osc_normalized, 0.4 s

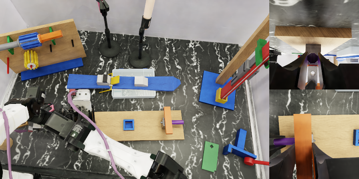R 263 152 119, 69 9 -72, 12 -99 -1, 26. L 253 219 52, 4 -48 -88, 99 12 -2, 17. Camera 57 -41 893, 41 3 -91, 10 -100 1

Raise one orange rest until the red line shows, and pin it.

[0.000, 0.000, 0.000, 0.000, 0.000, 0.000, 1.00, -0.001, -0.009, 0.001, 0.000, 0.000, 0.000, 1.00]
